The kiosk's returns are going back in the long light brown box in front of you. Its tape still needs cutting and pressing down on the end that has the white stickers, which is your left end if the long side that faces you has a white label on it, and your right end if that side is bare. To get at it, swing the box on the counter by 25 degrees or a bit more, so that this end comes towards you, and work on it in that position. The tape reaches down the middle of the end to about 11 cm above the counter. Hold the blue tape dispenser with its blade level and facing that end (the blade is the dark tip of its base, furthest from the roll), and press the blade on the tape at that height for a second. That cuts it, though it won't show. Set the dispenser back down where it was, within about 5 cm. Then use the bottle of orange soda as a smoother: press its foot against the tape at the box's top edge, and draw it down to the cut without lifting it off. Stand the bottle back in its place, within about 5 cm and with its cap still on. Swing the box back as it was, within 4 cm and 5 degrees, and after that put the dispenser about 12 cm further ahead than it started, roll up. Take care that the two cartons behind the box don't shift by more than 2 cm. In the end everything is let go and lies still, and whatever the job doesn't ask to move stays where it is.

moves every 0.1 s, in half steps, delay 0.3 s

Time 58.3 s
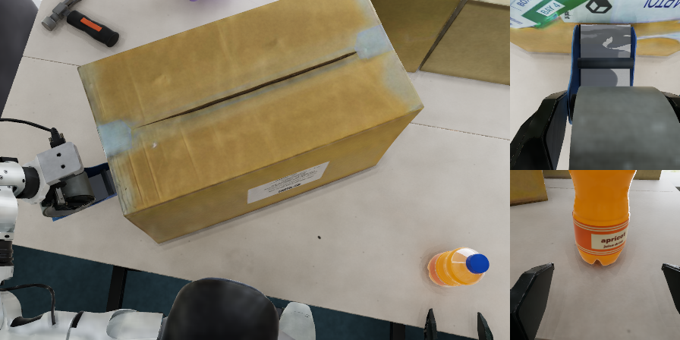C574 R594717246506518598600500494083e545700191 L430695301547586520540499408057e414659246

R500504527 L495494497510496498490
R501510551 L474500483510490498490
R501514569 L461504480510476500490
R502516573 L457510481506464501490
R502518571 L463512492508458500490
R501518567 L466510502510456500490
R502516553 L465512510510456498490
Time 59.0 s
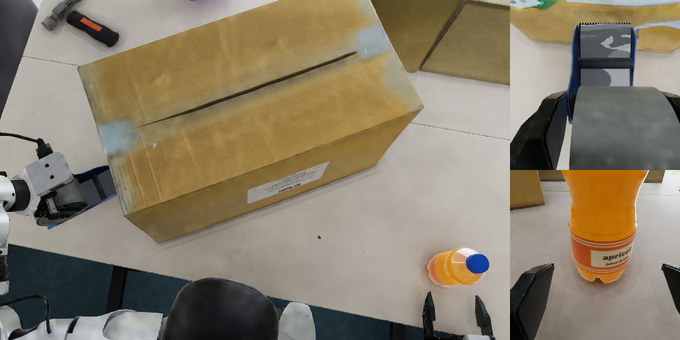C574 R594718255506516598600500494083e546702195 L425696298546584528549502413057e413662241

R501514541 L464514512509456496490
R499510523498500500460 L465518518509456494490
R498506511498500500460 L463524519509456494490
R499502504498500500460 L464526523505454495490
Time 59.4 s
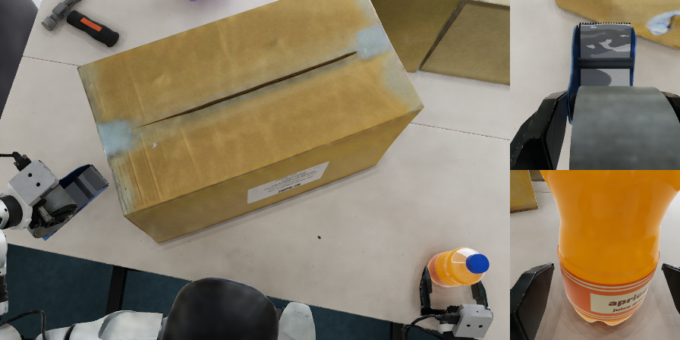C574 R595720266506517598600500494083e549704200 L418699298536583543570506429057e413665235

R499502504498500500460 L465528525501454496490
R499502504498500500460 L469526526495454495490
R499502504500498500460 L470526523491454496490
R497486503 L474526520489454496490
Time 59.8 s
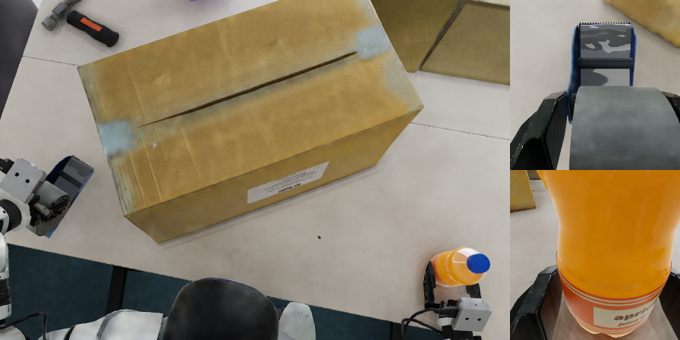C574 R595721267506518598600500494065e550704201 L412704302525579556587507451057e413669235

R497468503 L475528518485454497490
R489442507 L479534517483456498490
R487420513508496498490 L479540515481456498490
R480402521513494495490 L481550508484464500490
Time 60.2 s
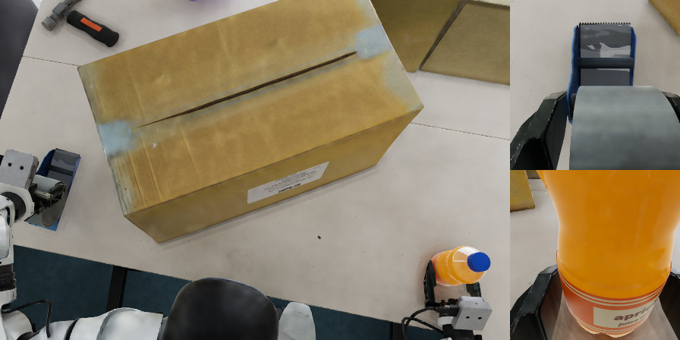C574 R595721268506519598600501494065e550704201 L407708307511581558597503477057e413670241

R476400522513494495490 L484556504485472499490
R475414518512494497490 L488548501490480500490e506508519
R475420518511494495490 L494536499492488502490e503504512
R477430517512496497490 L498522502
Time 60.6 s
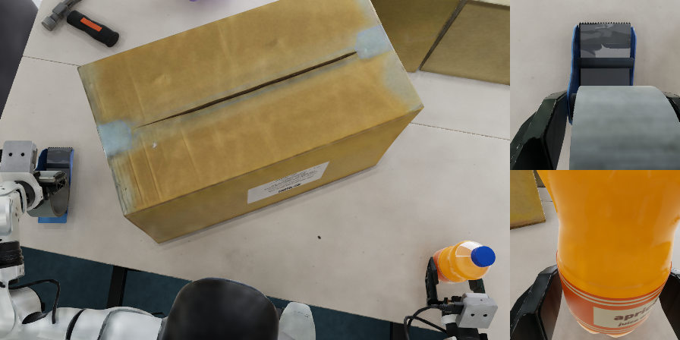C574 R592711269504520598600501496065e550701197 L404714311500585553600500501057e414672248

R479434515509496496490 L502510508
R482442512509496496490 L501508506
R491458506507498496490 L499506504
R493466506508498498490 L500506500
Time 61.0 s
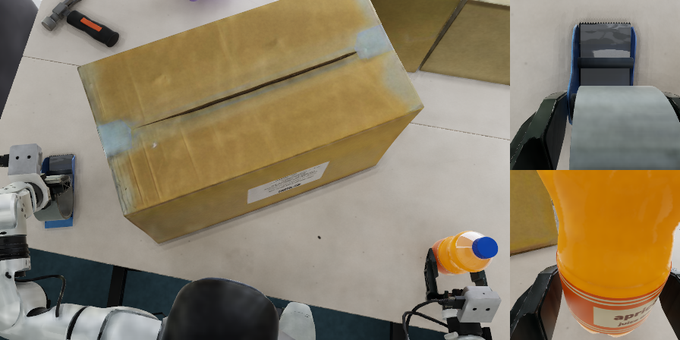C574 R588700272501517599600501499065e552699196 L403721310496587548600500508057e415674250

R493466506507498496490 L502506498
R491464506509498496490 L501504496
R491464506509498496490 L501504496
R493468506507498496490 L501504496
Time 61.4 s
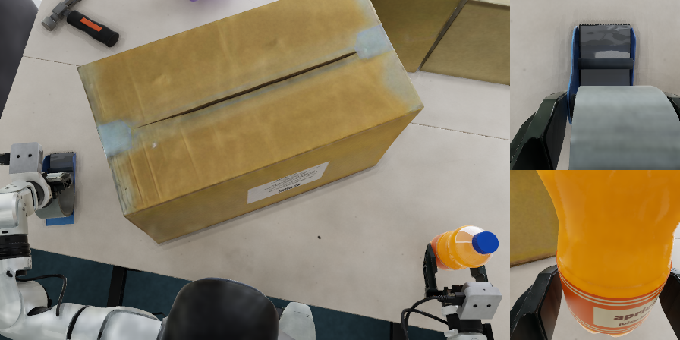C574 R586695273500516599600501500065e553698195 L403721312496587550600500508057e415674250

R493468506507498496490 L502504498
R493466506509498496490 L502504498
R497470505509498496490 L501504496
R498476502507498496490 L502504498
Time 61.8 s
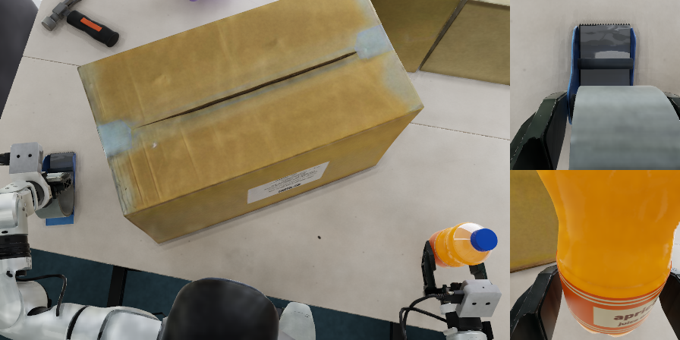C574 R584693274499515599600500501065e554698195 L403721312496587550600500508057e415674250

R500480502507500496490 L502504498
R500482500508500498490 L501504496
R500482500508500498490 L501504496
R502482500508500498490 L502504498
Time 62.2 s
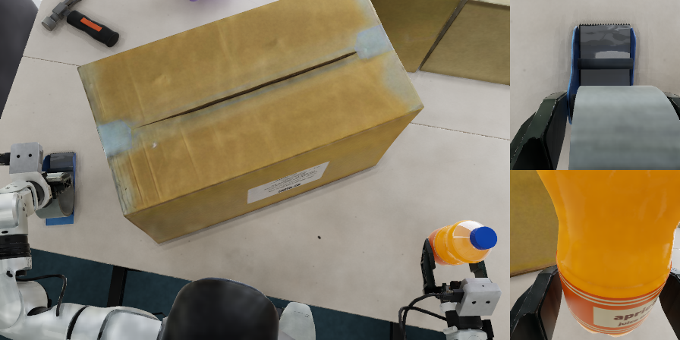C574 R583691275498515599600500502065e554697195 L403721312496586550600500508057e415674250

R502486500505500497490 L502504498
R500490500 L501504496
R500494500 L501504496
L502504498
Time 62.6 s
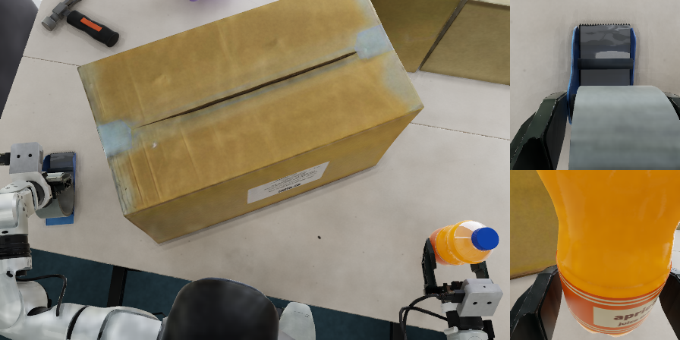C574 R584690275499513599600499501065e554697196 L403721312496586550600501508057e415674250

L502504498
L501504496
L501504496
L502502498
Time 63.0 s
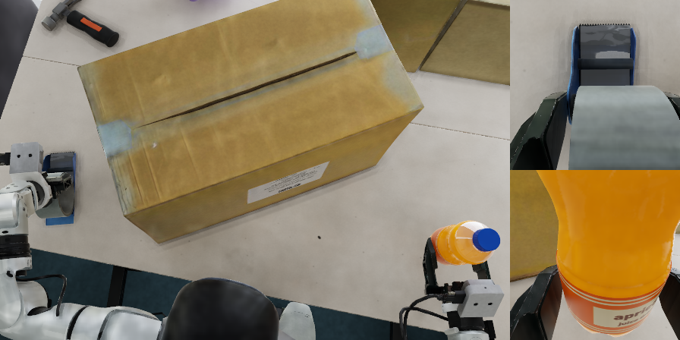C574 R584689275499512599600499501065e554697196 L403721312495586550600501508057e415675250

R486478509508494498490 L502502498498500498526
R473456516516488496490 L501502496498500498526
R458438522519482494490 L500490492500500498520
R454436523521480493490 L500466498
R459446520517482494490 L502462500506500501500
R455446520517480494490 L506450499506502501500
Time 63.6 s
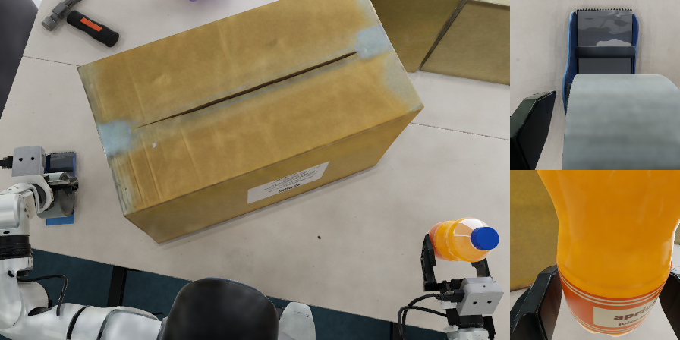C574 R581684277494506600600497506065e555698197 L403724310496588547600500508079e415675250

R448440524519478492490 L504442491506502501500
R440440526519476492490 L507428484506502501500
R440448524515476494490 L511418483510504500500
R440454524513478495490 L517414486518508496500
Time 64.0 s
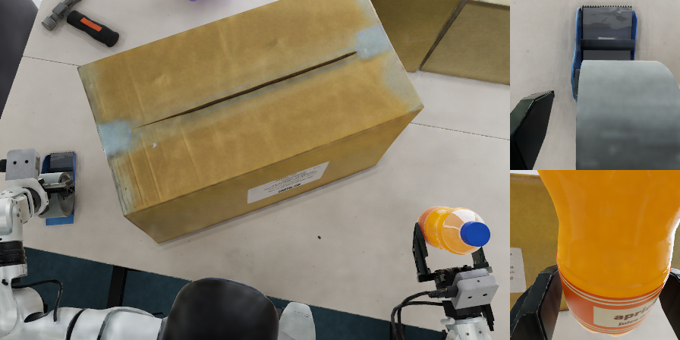C574 R573672280482493598598490517065e558698201 L403719307496588547600500509080e414673247

R440456524511478495490 L524414490525512492500
R435460523511476493490 L525418494531512491500e495486458
R435464523509476494490 L524420497531514491500e496484458
R434468523507476494490 L531422503534516488500
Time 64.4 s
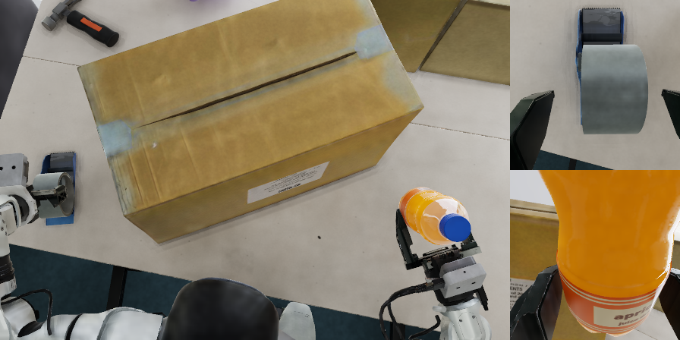C574 R562661285467483593594482530065e563696207 L405708302499587550600497507080e413671242

R434470523507476494490 L530422507536516488500
R432474524505476493490 L527430500533516490500
R432478524503478493490 L526434498529516493500e503486467
R429482522502478491490 L524434499529516493500e503484467
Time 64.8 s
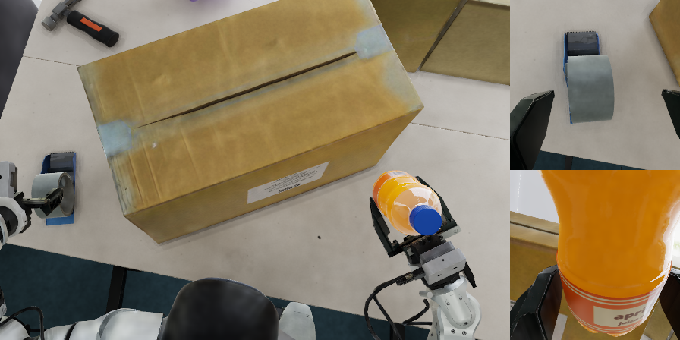C574 R549652288452478585587473542065e567694215 L408696299508577563600490499080e413669235

R430486524500478492490 L531430501531518491500
R428490525498478492490 L531428503533518492500
R428492525496480491490 L531434499530518495500
R428496527494484491490 L531436499528518496500
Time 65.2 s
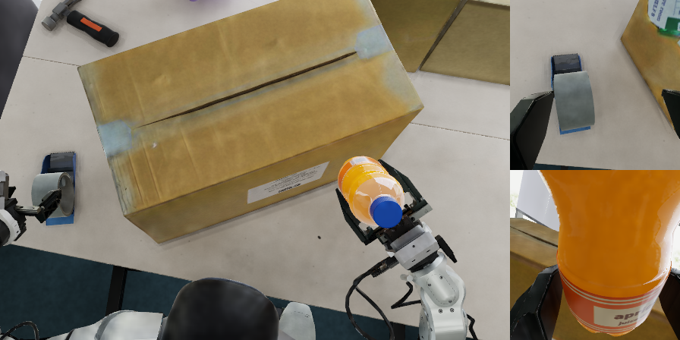C574 R536646291438477575577465553065e570690224 L412687298517567573598487489080e413668230

R428498527494484491490 L528438498528518496500
R429500529494488491490 L528438498528518496500e503492485
R429502529494488491490 L530438497528518496500e503492487
R429502529493492489490 L533436499528520498500
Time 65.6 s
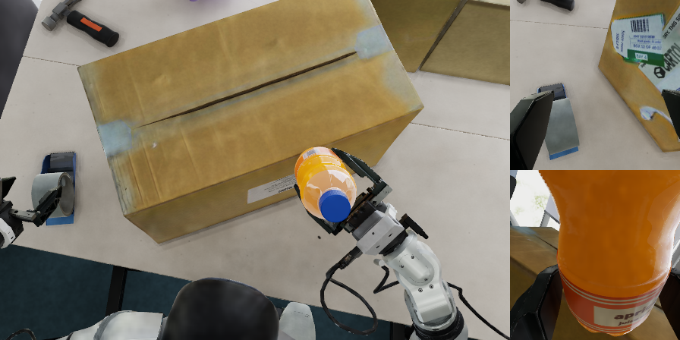C574 R520642292426480564565458563065e571684235 L417676298527553580596486477080e413669227

R429504531491494490490 L532436497528520498500
R429504531493496489490 L530440495526518498500
R429504531493496489490 L530442495526518498500
R429504533493498489490 L528444496526520498500
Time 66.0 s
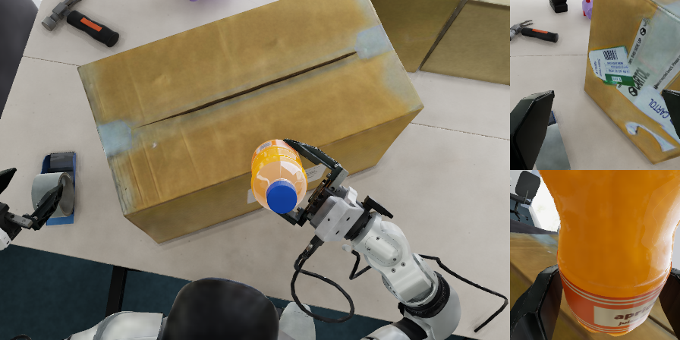C574 R506640294418486556555455570065e568679247 L422666297537540584593488465080e414668225

R429502533493502489490 L529444493528520498500
R428504533493502489490 L527444494528520498500
R428502533495504487490 L527446492526518498500
R428502533497506486490 L527448492524518499500
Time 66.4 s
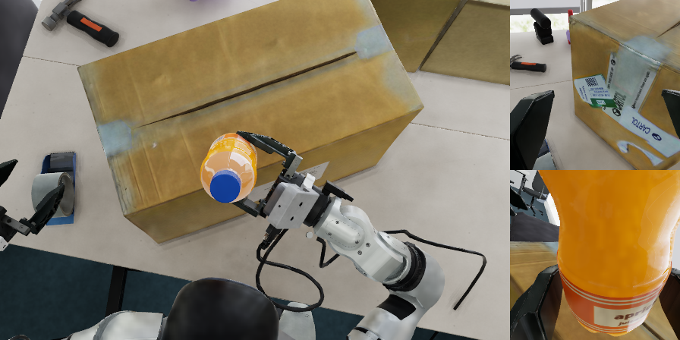C574 R491640297414492550547453575065e561673258 L427657296547526584588493453080e414669226

R429502533497506486490 L527446492526520498500
R429502533497506488490 L525446492526520498500
R429500533497508488490 L524448490526520498500
R428500533497510488490 L524450490526518496500
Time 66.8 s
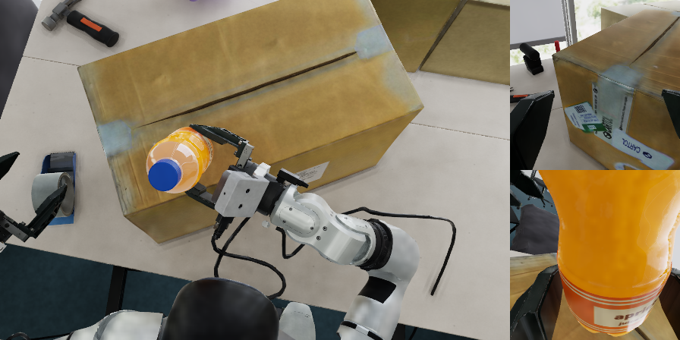C574 R477641299412501547541452578065e551667266 L432648294556513582583501444080e413670227

R435500531497510488490 L523454491524516497500
R460498530498510492490 L517468494516512498500
R469498528501510494490 L514476497510510498500
R470494521503510495490 L512480497510510498500
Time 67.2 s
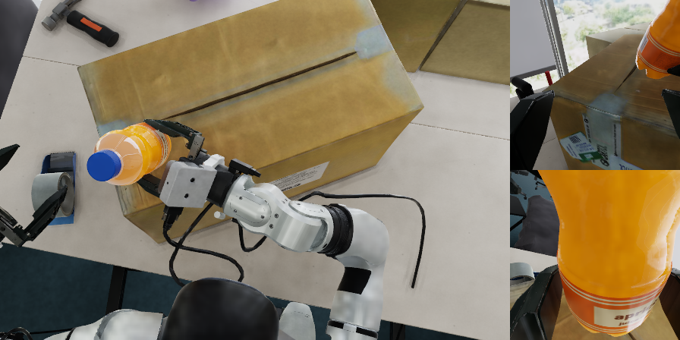C574 R462641301412509546537452580065e539662270 L436640293564500577576510436080e413670230

R467494516503508495490 L509480496510510498500
R473492516503506495490 L508484498508508498500
R484492518503508497490 L506488501504506499500
R487492515503506497490 L506490499504504499500
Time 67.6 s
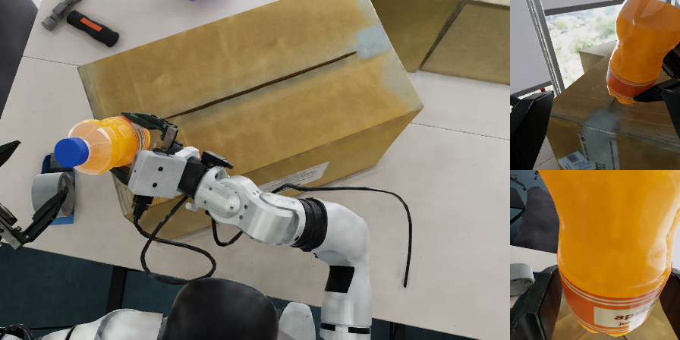C574 R455643304413513548537453580065e532659271 L438635292569494573572514433080e413670231

R487490513503506497490 L506490499504504499500
R484490510505506497490 L508490498506506499500
R484490510506506499490 L508488498506506499500
R486490511506506499490 L508490498506506499500
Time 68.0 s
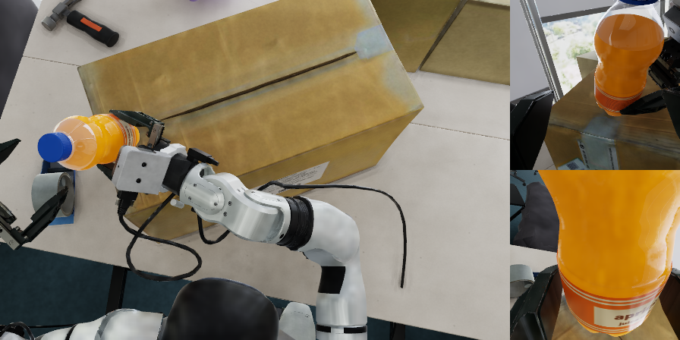C574 R451643305414516548537454581065e528657271 L439634291570493571571516431080e413669232

R491488512506506499490 L504492501
R496488511506506499490 L502496502
R500490508506504499490 L502498502
R499490506506504501490
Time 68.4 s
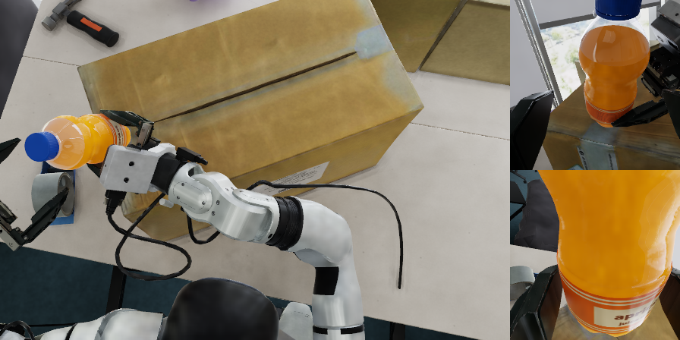C574 R448643305414518549536454581065e525656271 L440632291572490569569518430080e413670233

R499490506506504501490
R501488506506504501490
R501490506
R500494502
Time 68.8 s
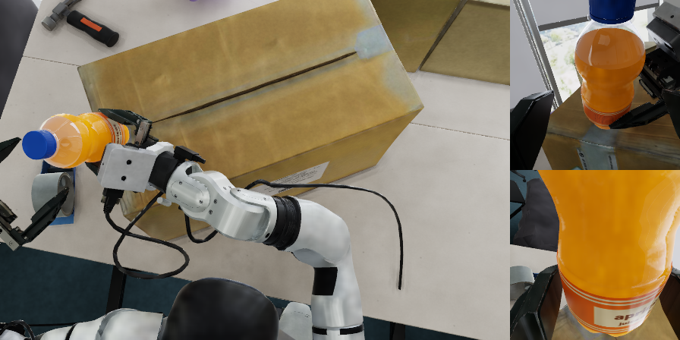C574 R448643306415518549536453581065e524655270 L440632291572490568569518430080e413670233

R500496502
hold
hold
hold
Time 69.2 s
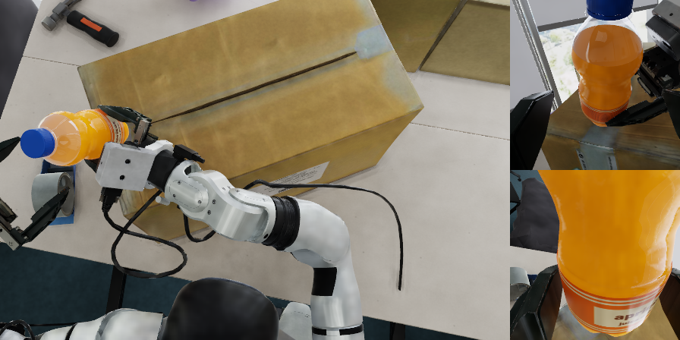C574 R448642306415517550537452579065e524655270 L440632291572489568569518430080e413669233

L517502519
L532504532500502500500
L531504530
L529504526
L526500525
L525498521
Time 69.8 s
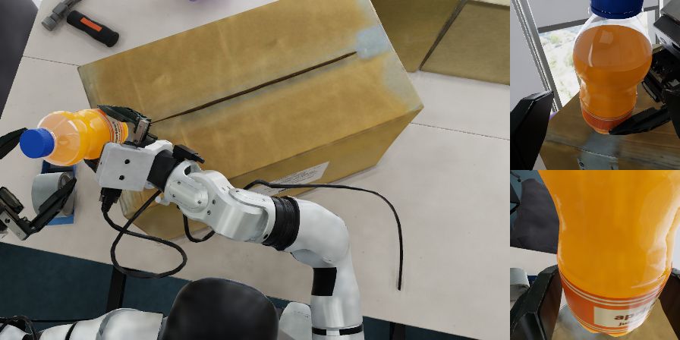C574 R448642306415517551538451579065e524655270 L443632294573489568569518430081e413669235

L520498518
L515498513
L515498511
L512498509
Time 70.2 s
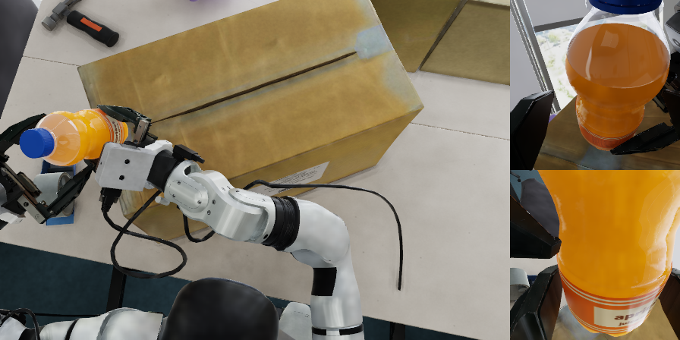C574 R448642306415517551538451579065e524655270 L447632299573489568568518429081e413668237

L514498509
L512496509
L510496506
L504496501502502500460
